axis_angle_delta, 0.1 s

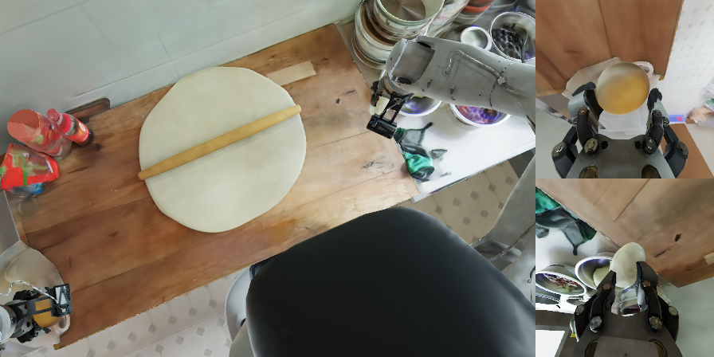R 432 -429 86, 5 -7 -100, 76 65 -1, 27. L 284 599 84, 1 0 -100, -99 16 -1, 81. Camera 195 27 1023, 18 -8 -98, -41 -91 0

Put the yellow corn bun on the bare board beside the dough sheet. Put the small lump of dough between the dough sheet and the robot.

right position: -2.9 6.9 0.0; rotation: 0.27 -0.04 -0.96 3.0; gripper: 2.0
left position: 2.2 -3.5 -0.2; rotation: -0.23 0.47 -0.85 0.5; gripper: 8.0
